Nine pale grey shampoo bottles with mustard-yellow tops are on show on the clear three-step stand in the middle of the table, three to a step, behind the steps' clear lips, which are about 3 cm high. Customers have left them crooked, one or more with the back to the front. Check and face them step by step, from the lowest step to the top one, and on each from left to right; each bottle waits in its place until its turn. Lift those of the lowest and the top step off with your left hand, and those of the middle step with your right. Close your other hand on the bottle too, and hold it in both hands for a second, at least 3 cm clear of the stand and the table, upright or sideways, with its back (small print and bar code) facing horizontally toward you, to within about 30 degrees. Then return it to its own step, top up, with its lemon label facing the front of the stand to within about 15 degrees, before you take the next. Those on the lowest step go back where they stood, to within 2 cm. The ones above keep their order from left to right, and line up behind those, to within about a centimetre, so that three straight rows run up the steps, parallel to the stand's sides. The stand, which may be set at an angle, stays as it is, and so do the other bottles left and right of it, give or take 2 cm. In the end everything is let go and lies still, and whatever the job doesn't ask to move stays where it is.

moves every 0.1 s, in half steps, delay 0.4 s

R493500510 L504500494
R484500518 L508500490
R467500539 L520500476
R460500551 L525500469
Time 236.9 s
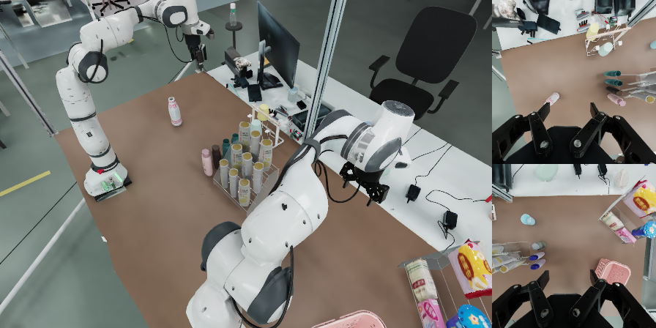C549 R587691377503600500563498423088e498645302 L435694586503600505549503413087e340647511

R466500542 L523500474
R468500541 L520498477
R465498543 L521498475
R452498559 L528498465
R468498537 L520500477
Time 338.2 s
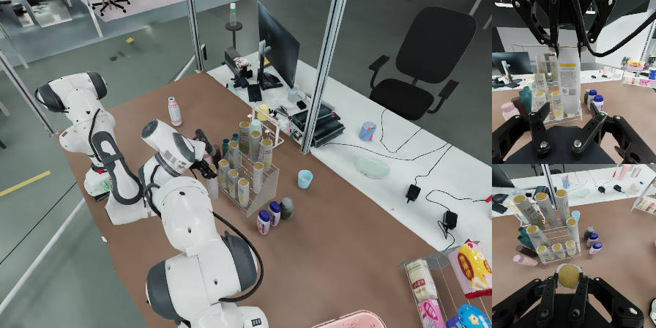C549 R465719426544586525550500413042e477643298 L453742420586522545546500411088e343651466

L538512520
L540514519
L537512514
L525508506
L520506504500500500487
L518506505500500500487
L520506506500500500489
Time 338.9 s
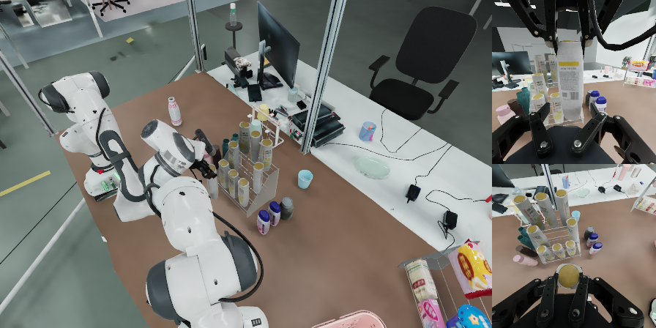C549 R465719426544586525550500413042e477643298 L460744425586523546547501412088e345651466

L520506504
L516504501
L516504501
L517504503
L512504501500502500460
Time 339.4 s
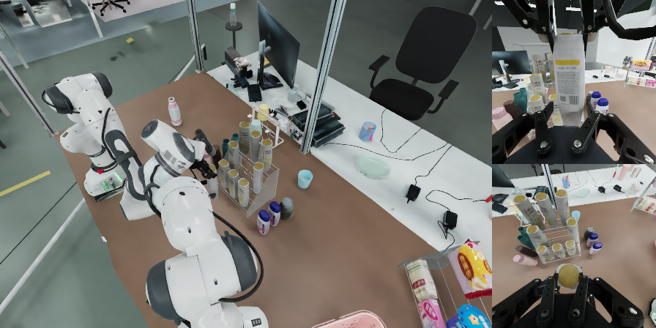C549 R465719426544586525550500413042e477643298 L463745427586523546547500412074e347652467

L508504498500502500460
L503502497501502497460
L504502498501500497460
L502502499500500500460
L502502499500500500460
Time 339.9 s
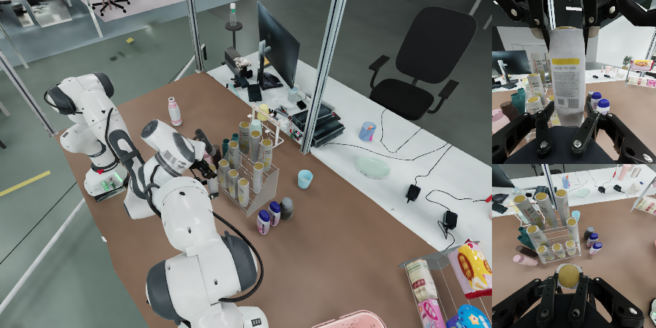C549 R465719426544586525550500413042e477643298 L466745428586523546547501412067e349653467

L502502499500500500460
hold
hold
hold
hold
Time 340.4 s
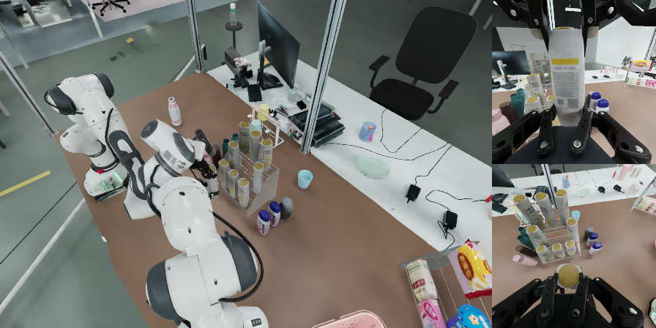C549 R465719426544586525550499413042e477643298 L467745428586522545547500411053e349653466

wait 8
R499500503500500500540
R499498503500500500540
R498498501500500500540
R502508495497502499538 L501492502
R502512495495500504529 L500488500
R499504498493498510521 L498494501
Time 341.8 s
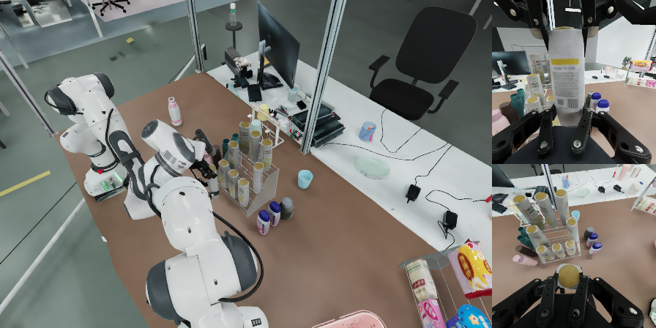C549 R465719426544586525550499413042e477643298 L467745428586522546547501412053e349653466

R500502500488494521512
R499502498482492528500
R497504499481490531500
R497504499480490529500
R495506498480492529500
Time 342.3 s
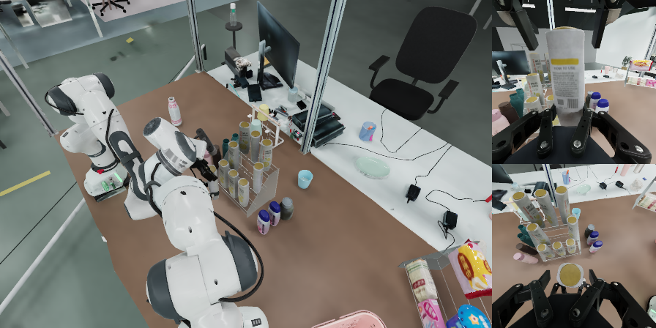C549 R464719426541588524550500414085e477643298 L467746427586522545547501411053e349653466

R497502499478492530500
R497502499479492527500
R495500498480492524500
R497500499489470514500
R499500498495446504500
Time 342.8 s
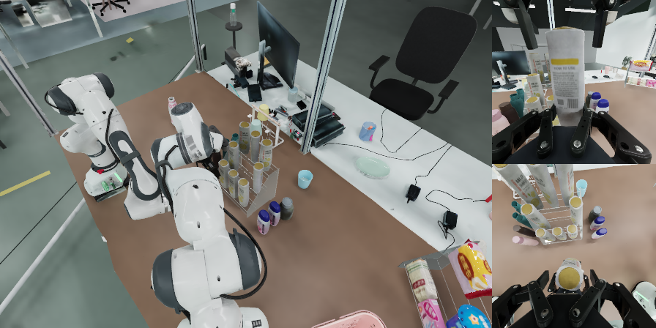C549 R464720426516598511557500418088e478643301 L467746428586522545547501411053e349653466

R499500498500426500500
R499502498500414500500
R502500499500408500500
R504500498500408500500
R502500499500410500500
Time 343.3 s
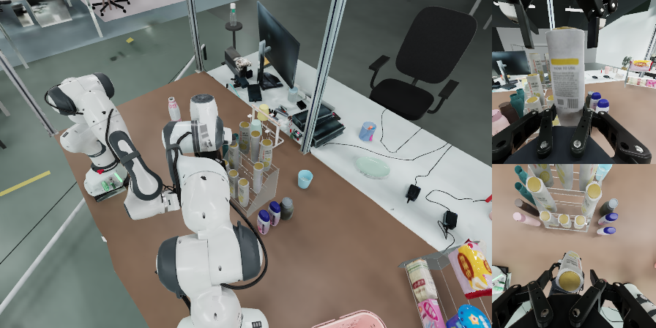C549 R463720426500600500575500434088e479644307 L467746428586522545547501411053e349653466

R504500498498408501500
R504500498497408499500
R502500499499410498500
R500502500500424500500
R502502499500436500500
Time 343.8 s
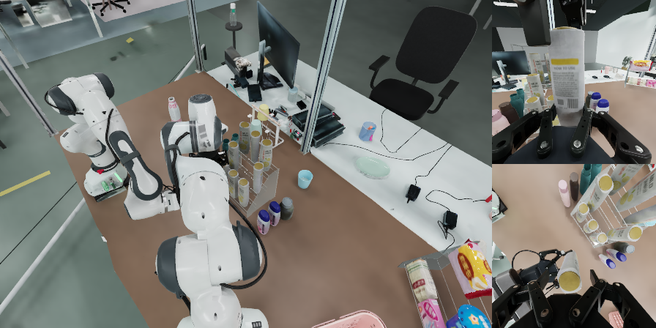C549 R463720425500600501598500521088e479644307 L467746428586522546547501412053e349653466

R504502500503456505500
R500500500508470512500
R499502498510472517500
R500502496510470517500
R498502496508470516500
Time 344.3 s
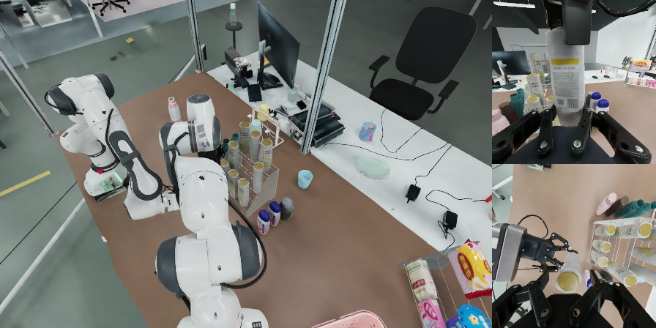C549 R463720426500600500561500579088e479644307 L467746428586522546547501412053e349653466

R497502499506470517500
R497502499505470520500
R497500499505470520500
R499500498505470520500
R497500497502470519500
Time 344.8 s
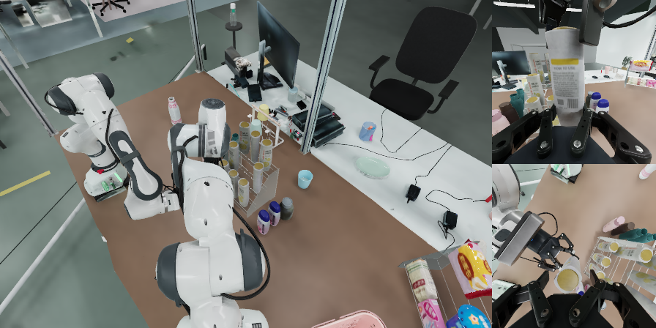C549 R462720426486599506537500593088e480643303 L467746428586522546547501412053e349653466

R497502499500470520500
R497500499500468520500
R497498499500468520500
R499496498498470521500
R499498498496472520484
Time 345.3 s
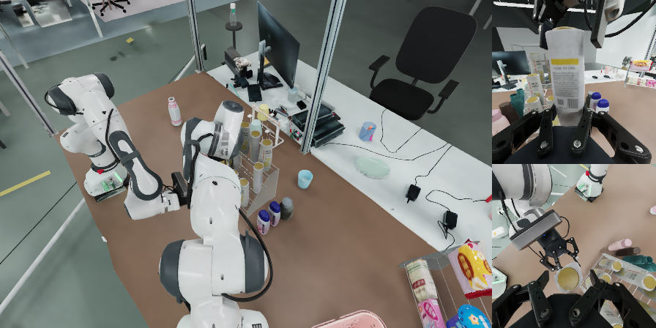C549 R462720425468595503510500600088e482643304 L467746428586522546547501412053e349653466

R499498498495472518484
R498498501496480511488
R498496501499490507500
R498498501499496503460
R501500497499498503460
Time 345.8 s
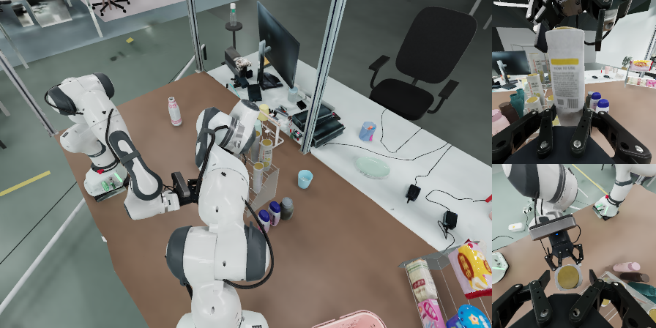C549 R461720425453588492482500598080e483645311 L467746428586522546547501412053e349653466

R501502497500500500460
R502502499500500500460
R499500498500500500460
R498500501500500500460
R500500500500500500460
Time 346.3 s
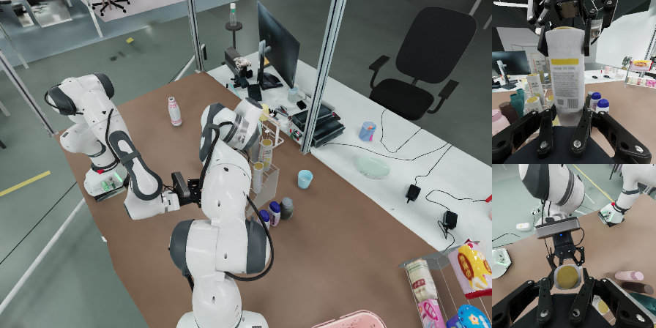C549 R461719425450586487475500597056e484647315 L467746428586522546547501412053e349653466

R500500500500500500460
L501498497500500500535
L501498497500500500535
L501498497500500500535
L498506501500500500528
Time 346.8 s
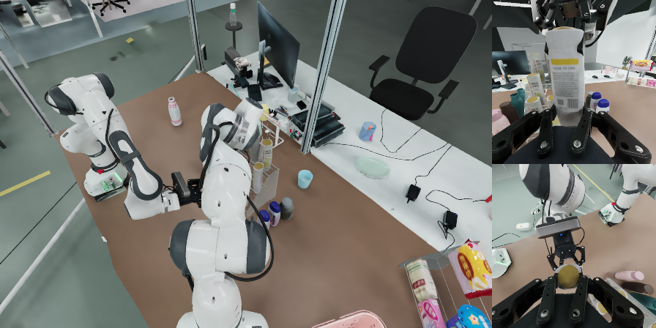C549 R461720425450586487475500597041e484647315 L467746428586522546547501412053e349653466

R498498501500508500490 L490508502500500500520
R498498501500516500490 L485502496498500501511
R498498501501530502490 L468492484
R500498500501538502490 L452488478
R504498505503540501490 L444486475
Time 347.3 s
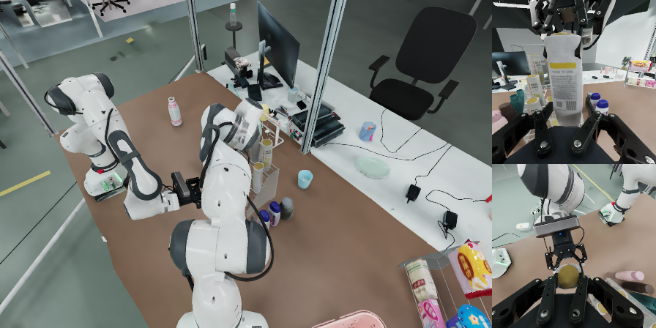C549 R461720425450586487476500597041e484647314 L467745427586522545546501411081e348653466

R506498508500540500490 L447488476
R508498518500540500490 L465492485
R509498524500540500490 L477496493
R514496531502540499490 L491500500
R518496534502540499490 L496500502
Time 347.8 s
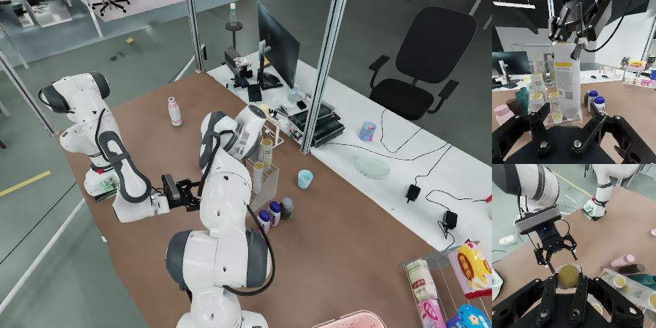C549 R461719427448586503505500600041e483644307 L457743422587522545546500411088e345651466

R520496535500540500490
R521498537500540500490
R521498537500540500490
R521498537501540497490
R520498535499540498490
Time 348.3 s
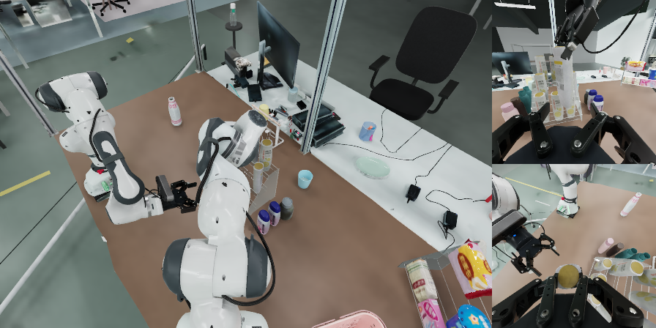C549 R465719434453586521541500591041e483643302 L454742420586522545546500411088e343650466

R521496537501540497490
R522498538500540500490
R525500539499540498490
R525502539499540498490
R525498539501540497490
